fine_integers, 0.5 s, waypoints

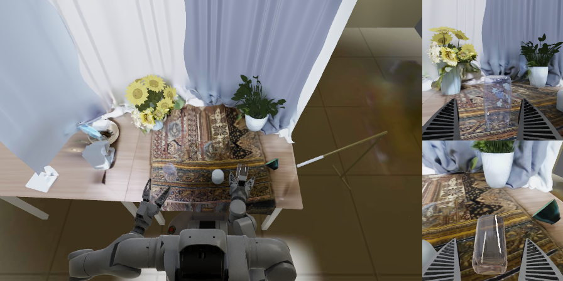R 470 -193 63, 81 -18 -56, -21 -98 0, 114. L 415 252 84, 95 -31 4, -31 -95 -1, 109. Camera -129 -27 1365, 54 0 -84, 0 -100 0
47020,-19277,6319,26697,-2791,14237,11375,41456,25212,8434,20052,-3301,20969,10852

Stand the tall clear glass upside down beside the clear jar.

48756,-19469,3498,26736,-2909,14241,11343,41451,25206,8432,20059,-3281,20979,11018
